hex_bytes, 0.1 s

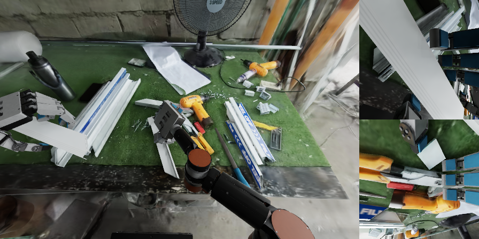R -25 563 357, 59 78 23, 13 19 -97, 48, tips -98 -61 139, -108 -124 141, -80 -137 137, -55 -157 135. L -447 413 242, 7 99 8, 40 -10 91, 37, tips -103 50 143, -111 134 142, -73 132 134, -27 109 93. Camera 582, -2 81 59, 100 2 0

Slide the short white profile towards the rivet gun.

80E7FC7ED7FB808803A22800800800800800800800800800800800800800800800800800800CA6800800800800800800800800800800800800
